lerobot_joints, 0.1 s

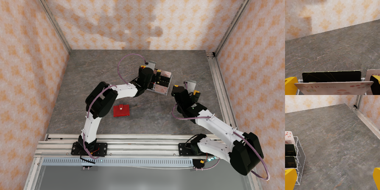R joints 34 59 35 -15 46 30, 298 -246 174, 85 -30 -44, -32 -95 2, 93. L joints -40 122 79 23 -24 -7, 478 -52 131, 90 -29 -33, -32 -95 -3, 84. Camera -165 1 938, 49 0 -87, 1 -100 0
{"right_j1.pos": 34.2, "right_j2.pos": 59.5, "right_j3.pos": 35.0, "right_j4.pos": -14.8, "right_j5.pos": 46.4, "right_j6.pos": 29.9, "right_grip.pos": 100, "left_j1.pos": -39.6, "left_j2.pos": 121.5, "left_j3.pos": 79.1, "left_j4.pos": 22.9, "left_j5.pos": -23.8, "left_j6.pos": -7.1, "left_grip.pos": 91}

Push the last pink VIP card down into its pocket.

{"right_j1.pos": 34.2, "right_j2.pos": 59.5, "right_j3.pos": 35.0, "right_j4.pos": -14.8, "right_j5.pos": 46.4, "right_j6.pos": 29.9, "right_grip.pos": 100, "left_j1.pos": -39.4, "left_j2.pos": 115.9, "left_j3.pos": 83.1, "left_j4.pos": 15.5, "left_j5.pos": -23.6, "left_j6.pos": -6.9, "left_grip.pos": 88}
